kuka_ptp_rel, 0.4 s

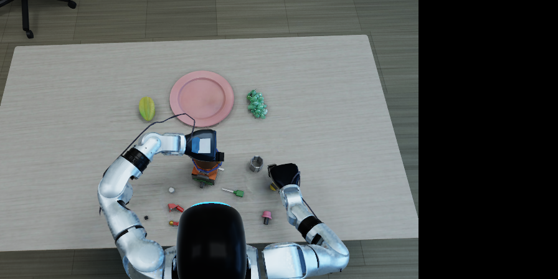R joints -19 -58 36 -3 -39 24 -6, 254 -224 34, -10 25 -96, 94 35 -1, 44, tips -52 57 120, -53 109 128, -62 41 42. L joints -89 47 -64 22 42 -50 11, 310 12 205, 25 -7 -96, -32 -95 -1, 38, tips 7 63 133, 8 107 130, 45 43 58. Camera -10 0 1082, 38 0 -92, -4 -100 -1

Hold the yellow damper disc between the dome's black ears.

R: PTP_REL {A1 -1.15, A2 4.71, A3 2.10, A4 6.16, A5 -1.57, A6 -0.32, A7 -2.91}
R: GRIP(0.0)
R: SET_thumb({thumb_x 0.5, thumb_y 6.4, thumb_z -0.6})
R: SET_index({index_x 1.8, index_y -6.3, index_z -0.6})
L: PTP_REL {A1 0.00, A2 0.04, A3 0.00, A4 -0.06, A5 0.00, A6 0.06, A7 -0.10}
L: GRIP(44.3)
